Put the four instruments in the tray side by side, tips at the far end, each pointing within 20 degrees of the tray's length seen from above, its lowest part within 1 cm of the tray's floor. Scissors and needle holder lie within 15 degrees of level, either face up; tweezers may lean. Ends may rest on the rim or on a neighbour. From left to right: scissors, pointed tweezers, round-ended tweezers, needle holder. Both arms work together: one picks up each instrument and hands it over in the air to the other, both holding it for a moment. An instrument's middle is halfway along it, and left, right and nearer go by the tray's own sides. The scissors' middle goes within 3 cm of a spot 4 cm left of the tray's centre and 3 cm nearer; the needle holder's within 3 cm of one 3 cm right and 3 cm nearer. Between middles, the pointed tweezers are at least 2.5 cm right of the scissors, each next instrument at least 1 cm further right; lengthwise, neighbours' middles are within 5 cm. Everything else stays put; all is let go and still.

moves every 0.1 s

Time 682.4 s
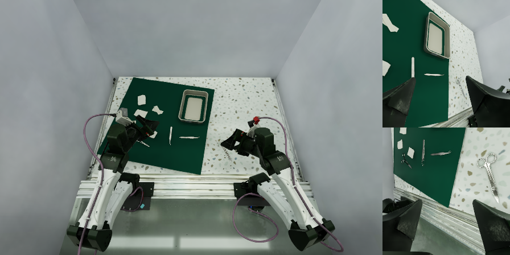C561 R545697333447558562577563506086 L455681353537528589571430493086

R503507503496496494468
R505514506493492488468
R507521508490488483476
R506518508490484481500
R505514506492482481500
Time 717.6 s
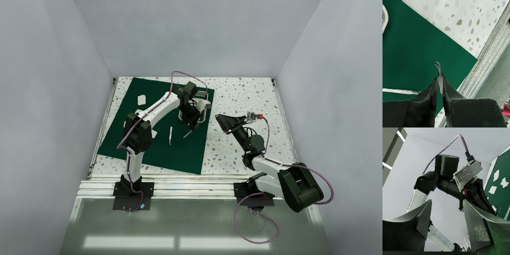C561 R531671359445470578499594535054 L504707360549585484544460420008

R481506492489493510500 L506435497489481477492
R481507493489493510500 L505437497488482478492
R482506493489493510500 L504439496487483478492
R482503493490493511500 L504443496486484478492
R482499492492493512500 L503445497486484478492
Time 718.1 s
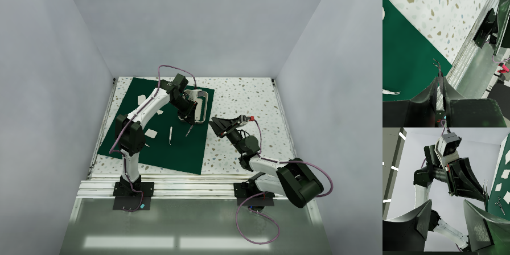C561 R523673355439474575486597521054 L504693360567572484550439439008

R481496492493493512500 L502446496486484478492
R481494493493493513500 L502446497486485478492
R482490496496495510500 L502446497486485477492
R483486499498498508500 L502446499487486478492
R488484502501500506500 L502454498491490481492
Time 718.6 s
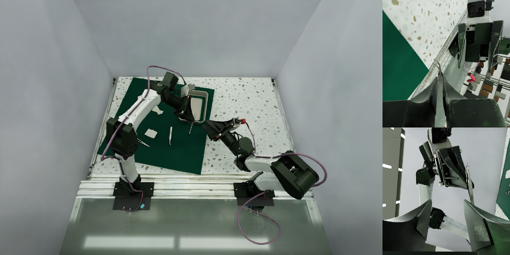C561 R516675352435476572476596511054 L504683359582556486548421463008

R488482503502501505500 L503456500493492483492
R489486505502502503500 L502459499494493484492
R488488504501501503500 L501461499494493484492
R489489504502501502500 L499463499496494486492
R492492504 L501463500496494485492
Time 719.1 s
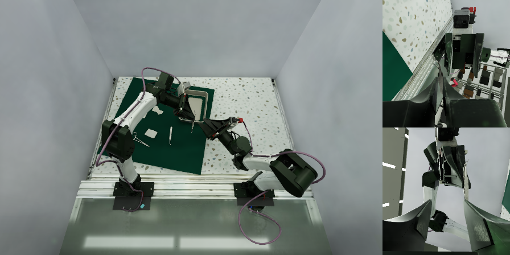C561 R513672352436474572474596512054 L505678359588546489543412478008

R495493504 L504463500497495485492
R496492503 L505465499495494485492
R496492503 L504465499497495486492
R496493502 L502467500500496488492
R497497501 L500468500503498490492
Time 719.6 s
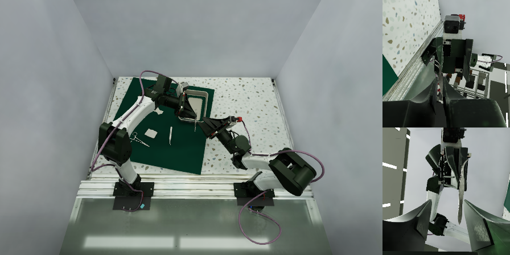C561 R512671353437473573473595512054 L507675360592537492536407491008

L499471499505500491492
L498474498505501493492
R500498500 L497476497505501494492
L496477497505501494492
L497478497505501494492
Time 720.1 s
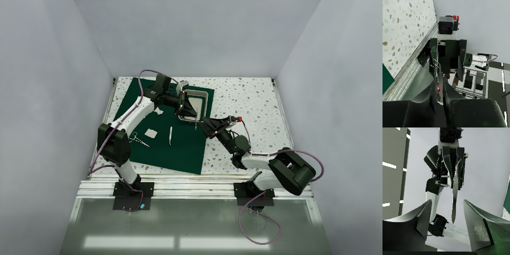C561 R512671353437472573473595513054 L507671360594533492533406490008

L497483498505501496493
L499492499503500498492
hold
L501503503
L501504502
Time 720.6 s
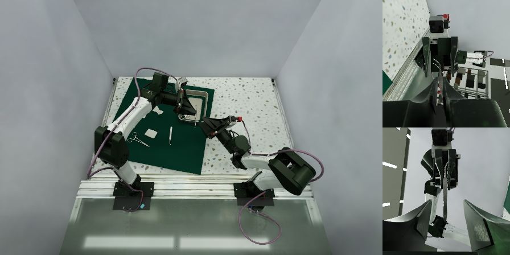C561 R512671353437472572473595514054 L507667359595530493529405486008

L500504502
L500504502
L500504502
L500504502
L500504502
L500504502
L500504502
R494496498 L500504501
R488492497 L500504501
R483491498 L500504502
R482495500 L500504501
R486502504498501498491 L500503501
R489507505497502497490 L500503501
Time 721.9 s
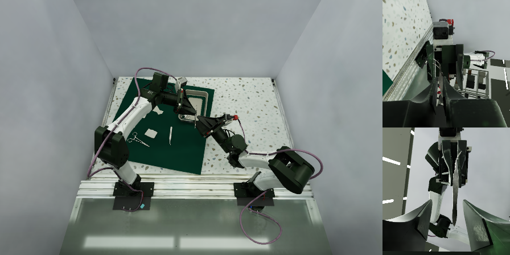C561 R506665352437468570470594515049 L507667359595531494529405486008

R493509505497502496482 L500503500
R496507503498502497489
R498506502498501497460
R499507502498501497465
R499507501498500498476
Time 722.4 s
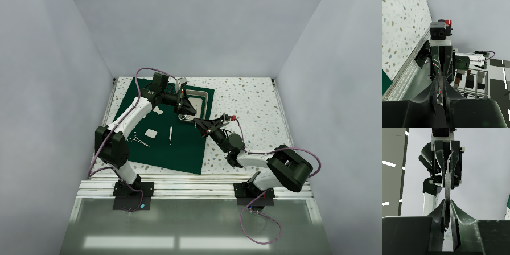C561 R504668353436472572473595513008 L507668359595530493529405487008

R502499500500501500493
R502499500500501500493
R502499500500501500493
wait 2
L500501500500500500523
L500501500500500500523
R501499500 L500500500500500500520
R499501499 L501498500
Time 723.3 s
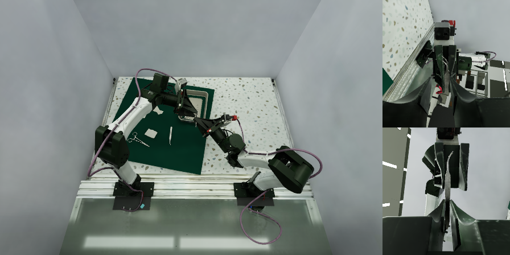C561 R505667353438471573473595514008 L506669359595531494530406487029

R498503499 L501497500
R498503499 L501496500
R498503499 L501496500
R505505499 L493494500501501499524
R511507499 L485492501501501499524
R517513506499499494493 L471493501498498503518
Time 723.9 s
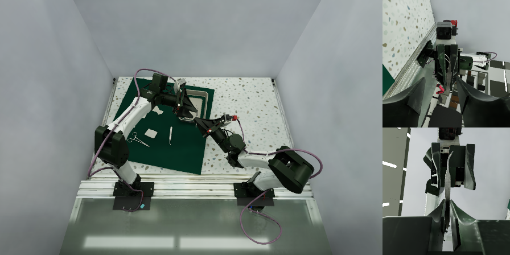C561 R506667353437472573473595514008 L504670360594533495532406488052

R520519512497500488493 L460492500496495505500
R519521516496500484493 L458492497495494507500
R509527519495498481493 L456497493494493508500
R501532522494497479493 L456500490495493509500
R495533528493497478493 L455502490495492511500
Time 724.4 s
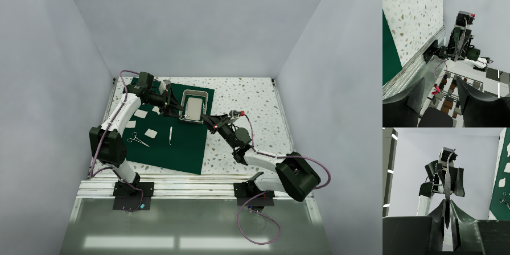C561 R513672361436483575489599513008 L488673363591542501542409502053

R493530530494498478493 L454504490496492511500
R492529531494498478493 L455507489496492512500
R492531531494499478493 L456508489497492512500
R494526522495499483493 L469504489499495509500
R495526522495499483493 L470507488498495509500
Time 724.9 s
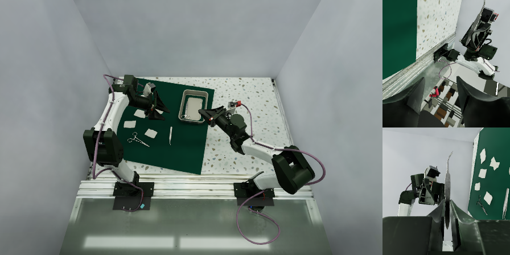C561 R511679371435501576511599508008 L471678363584553508552416513053

R496526524495499483493 L468511488496494510500
R495525531495500481493 L462517488494492511500
R495526533495501480493 L457521489493490512500
R495528532495501479493 L458523488492490513500
R496529530495501479493 L462521488493491513500
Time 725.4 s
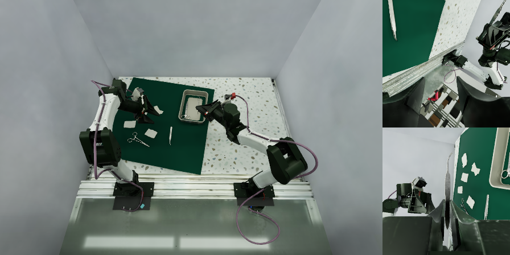C561 R507685381436517575531595504008 L457686363576564514560424526053

R497530531494501478493 L463522488493491513500
R499531532494502477493 L462523488492491513500
R500529530494503478493 L466521489493491512500
R501531530494504477493 L466523490492491513500
R502533530494504476493 L466525490491490514500
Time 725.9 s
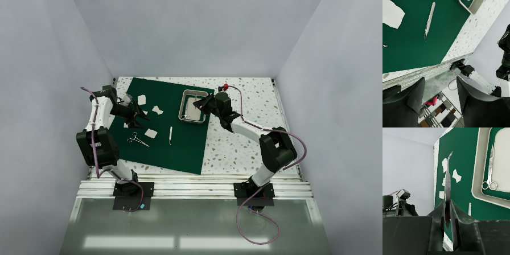C561 R505692393443535575553585500008 L443695361564575516566436540053

R502531525494503478493 L470522492492491513500
R502532525494503476493 L469525494492489514500
R501534524494504474493 L468528495491487515500
R501527519495503479493 L475524496492488513500
R500530518494503477493 L473525497491486514500
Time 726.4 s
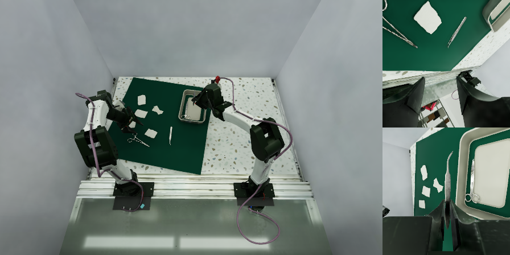C561 R503699403456550575572570496008 L432705359549586515569450552053

R503533517493503474493 L473527498490485515500
R502533522493504471493 L471531498489482517500
R502535520493504469493 L471533498488481518500
R505538513491504467493 L474532498487480519500
R509539510491505466493 L476531499487479520500
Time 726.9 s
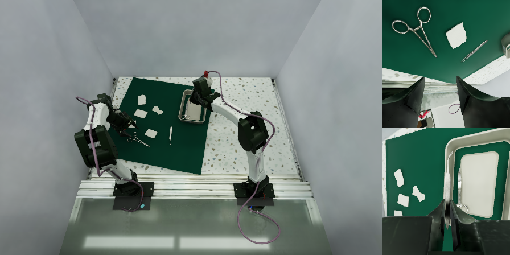C561 R499706412474563573589546492008 L424715358530595512566470569053

R512538507491505466493 L480530499487479520500
R514537504491505465493 L484529498487479520500
R516536500491505465493 L489527498487480520500
R517533497491506465493 L492525498487479520500
R519527493492505472493 L493517498490483516500
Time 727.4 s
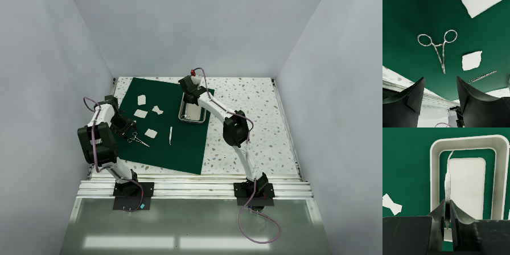C561 R497715417498571570598514488008 L419724358509600503555493583053

R521525490493504479493 L494515498493488511500
R523523489494504486493 L495513497496492507500
R520519494497504490493 L497514497497495505500
R516518496498503493493 L499512496497496504500
R513517497498503494493 L499511497498497503500
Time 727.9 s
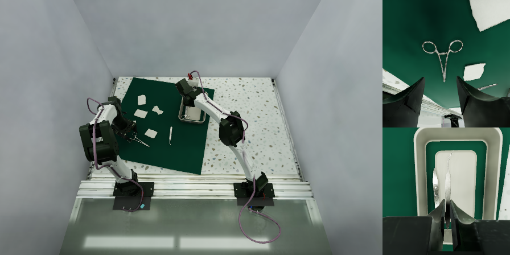C561 R500721414508575566599501487008 L418728358503600501550498587053

R510513500500503496493 L500511497498497503500
R508509502501503498493 L500512497498497502500
R508511502501503498493 L500512497498497502500
R508509501500503497493 L500510497498498502500
R508504502501503498493 L500507497498498503500
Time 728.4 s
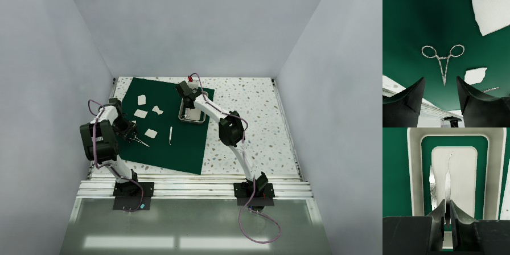C561 R500725413509575565599500487008 L418730358503600501549498587053

R507502502501503498493 L500504497498498502500
R507502502501503498493 L500503497497498502500
R508502502501503498493 L500503496497498502500
R508502502501503498493 L500503496497498502500
R507502502501503498493 L500502497498498502500
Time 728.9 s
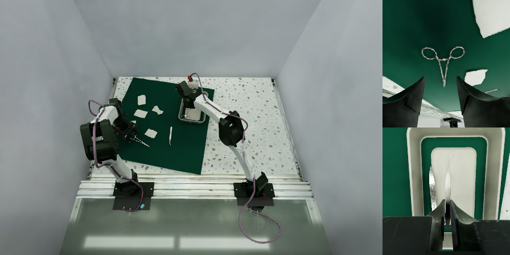C561 R501725414510575566599499486008 L418731359502600501549499587053

R506502500 L501501497
R504501500 L501501497
R502501499 L501501497
R500498500 L500500498
R499498500
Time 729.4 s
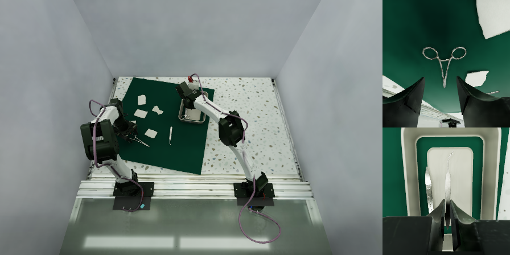C561 R502726413512574566599497485008 L418731358501600500548500588053

R500498500
R499498500
R499498500
R499498500
R499498500
R500498500
R499498500
R500498500
R499506501500498500493 L507508501500502500488
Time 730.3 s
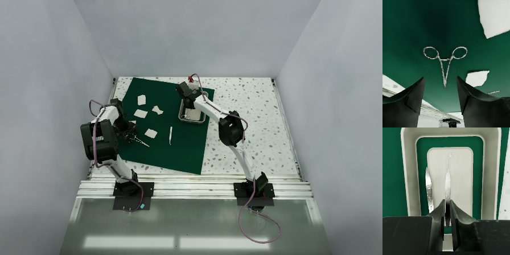C561 R502726413512574566599498484008 L418731358501600499548501588052

R499515502500497500493 L513516503500503500488
R498519502500497500493 L512521503500503500490
R498518501500497501493 L508523505
R496512503501497501493 L501519508503499501493
R496511503500497501493 L498515509504499501494
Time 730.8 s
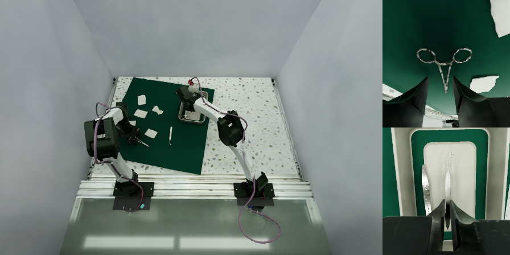C561 R502731413512574566599498484008 L422738356501600496551503586038

R496509503500497501493 L498511510504499501495
R497511502500497501493 L498509509503499501500
R498514501499497500493 L499507508
R499516499498497499493 L499508506
R499513500499497500493 L499508506
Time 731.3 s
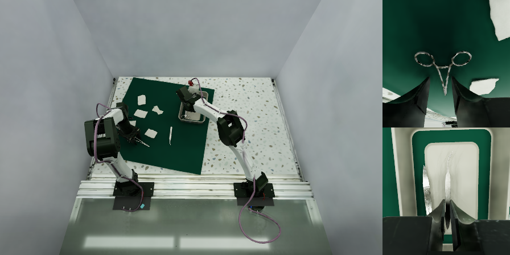C561 R501733414511573567599499484008 L422739356501600496551503586035

R498513500499497500493 L499508506
R499514499498497499493 L499508506
R499510500498497499493 L499508506
R498508500498497500514 L499508506502499501465
R498509500498497500507 L499508506502499501465
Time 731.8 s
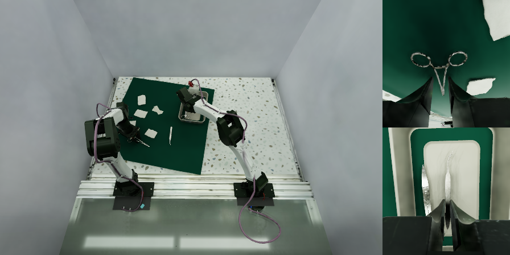C561 R502734414511573567599499484013 L422739358502600499551500586020

R498509500498497500506 L497508502501499502476
R498508500498497499500 L496507498499499502485
R499509500498497499500 L496507498499499502485
R500508500498498499500 L496507498499499502485
R501508500 L496507498
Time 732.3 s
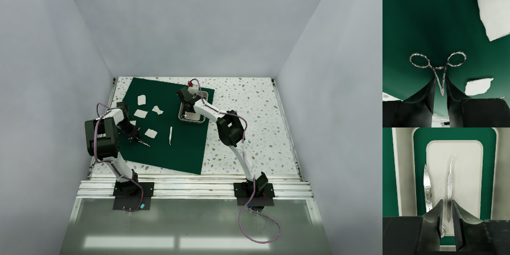C561 R501734414509574567599499487015 L423739358502600499551499586016

R501498500 L496497498
R501487500 L496486498
R500475498496500503500 L498474498505505504490
R500467497492500507500 L501463500512510506490
R502466492488501509500 L507452499518515508490
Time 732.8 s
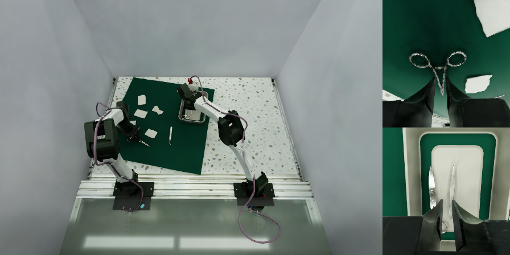C561 R500728415505576565599503488015 L423736358500600503553497585016

R505470486484501510500 L515448498522519508490
R507479477481502510539 L520451497523521509490
R506486468478502510539 L523458497522521509490
R505489463477502510530 L525463496522521509490
R504488462477502511500 L526464499523520509490
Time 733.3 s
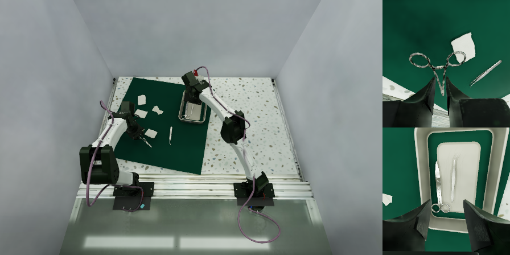C561 R501717412494585553598515487054 L433721355495596528572484567016

R504487461478503512500 L526464501525520509490
R505486461478503512500 L527464503526520508490
R504485460478503512500 L527465504526519508490
R503477461479503513500 L528466504526518508490
R501473462480504514500 L529467505527518509490
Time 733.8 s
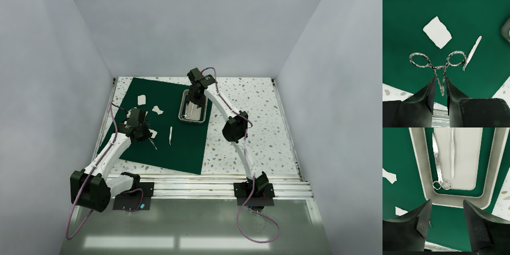C561 R502713403482593533595525481054 L445712352499585553588476541016

R501475461480504514500 L529467505527518509490
R502478459479504513500 L529466506528517508490
R501475458479504513500 L528465508528516508490
R501468458480504514500 L528465508529516507490
R501463459480504515500 L528465509529516507490
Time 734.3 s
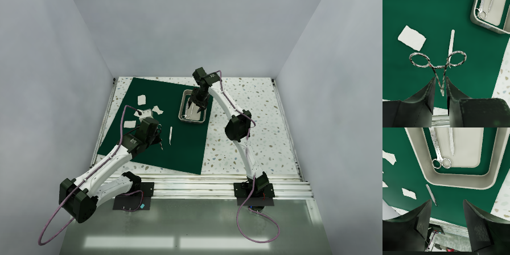C561 R503711393471595513591532472054 L458706350508569572597478510016

R501463458480505515500 L528465509530516506490
R501464459479505515500 L529463509530516505490
R500467458478505515500 L529463509531516505490
R499467459479504515500 L529461509531516504490
R499468459478504515500 L529461509531516504490
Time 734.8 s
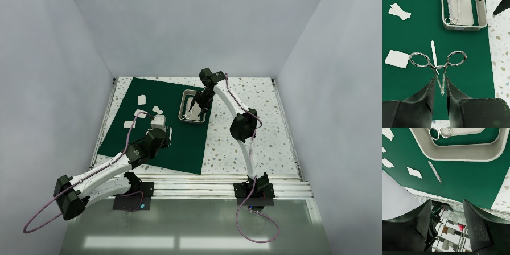C561 R504706384457590494584538461054 L470702349522550584598489481016

R498467459478504515500 L530460509531516503490
R497466461478505515500 L530459509531517502490
R497466460478505515500 L530458508531517502490
R497466461477505515500 L530457508531518501490
R496466461477505516500 L531457507531519501490
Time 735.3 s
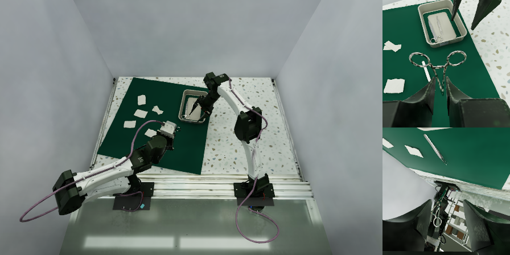C561 R504703374444580477577539449054 L479697349538530588591505459016

R494467463477505516500 L532459506530520501490
R493468464476505516500 L533461504529521501490
R493470473482504513500 L528462502524517499490
R491472478488503510500 L526462501523517498490
R491474482493503507500 L524462501522516497490
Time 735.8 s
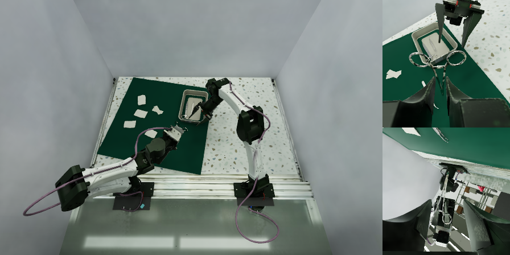C561 R502700367435567465570537439054 L487694351552515584581522446016

R490476482495503505500 L523465501521516498490
R492476484496502504500 L517469501518513497490
R491477484497502504500 L514469502517511497490
R490479483496501503500 L512469504517510496490
R490480481496501503500 L513470505517511497490
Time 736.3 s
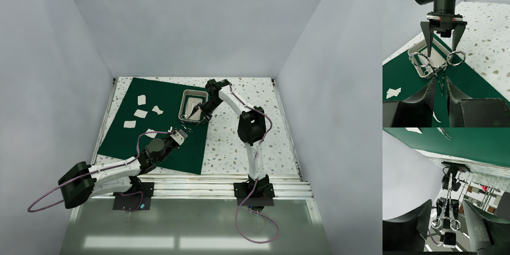C561 R501700366433566466569537438054 L493692351563507578573531439016

R490479481496501503500 L513472504517511497490
R491479481496501503500 L512471503516511497490
R493479484496501503500 L510470501514509496490
R495479486496501503500 L507470500512506495490
R496480487496501503500 L504472500510504494490
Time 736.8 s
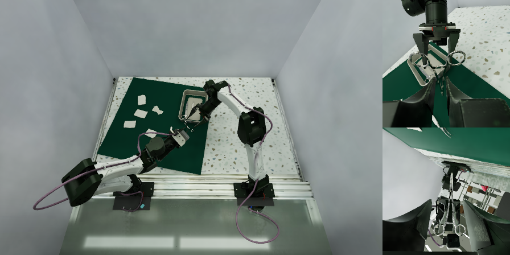C561 R499700364433566466569538438054 L495692352569503573567537436016

R497480487496501502500 L503474500509503494490
R497480486496501502500 L502476501508503495490
R497482487496500502500 L502477500507503495490
R499486489496500502500 L501479501506502496490
R500495494496500500500 L501482500505501496490
